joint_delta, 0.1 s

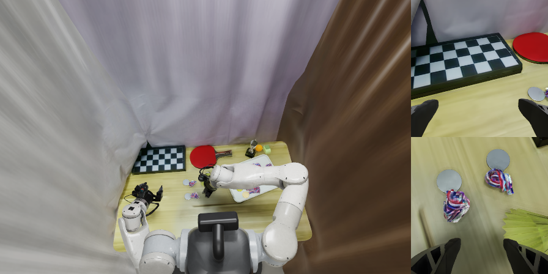R joints -4 -57 -19 -109 90 49 -13, 353 22 79, 13 34 -93, 94 -34 0, 46. L joints 116 -80 -124 -134 6 50 -51, 357 301 151, 79 -23 -57, -28 -96 0, 82. Camera -107 40 1319, 54 -2 -84, -6 -100 -1

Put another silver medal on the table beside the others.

R558601441475361482663501
